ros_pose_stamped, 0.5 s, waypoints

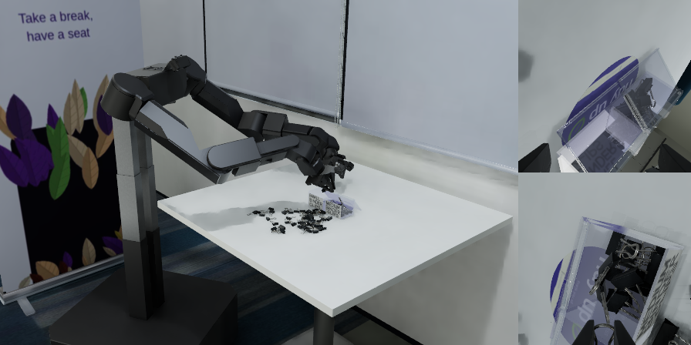R 621 70 100, 46 40 -79, -17 -84 -52, 10. L 598 263 58, 40 -72 -56, 62 -24 75, 60. Camera 987 -1670 802, -32 88 -34, 94 34 0
right_pose: {position: {x: 0.6213, y: 0.0703, z: 0.0999}, orientation: {x: -0.935, y: 0.148, z: -0.210, w: 0.246}}
right_gripper: {position: 0.0103}
left_pose: {position: {x: 0.5983, y: 0.2635, z: 0.0579}, orientation: {x: 0.787, y: 0.401, z: 0.017, w: 0.468}}
left_gripper: {position: 0.0600}

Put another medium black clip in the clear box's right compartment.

right_pose: {position: {x: 0.6217, y: 0.0718, z: 0.0934}, orientation: {x: -0.931, y: 0.171, z: -0.223, w: 0.232}}
right_gripper: {position: 0.0000}
left_pose: {position: {x: 0.5983, y: 0.2636, z: 0.0579}, orientation: {x: 0.787, y: 0.402, z: 0.018, w: 0.467}}
left_gripper: {position: 0.0605}
